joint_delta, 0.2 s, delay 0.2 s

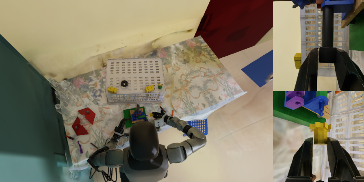R joints -38 -60 59 6 -12 -17 5, 282 -97 81, 49 67 -55, 68 9 73, 16. L joints -14 46 -61 11 45 17 54, 255 112 83, 90 -43 7, 9 1 -100, 20. Camera -43 47 1163, 43 -3 -90, -6 -100 0

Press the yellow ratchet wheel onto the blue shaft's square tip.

R464544512624521367516484 L500499498499501499498480
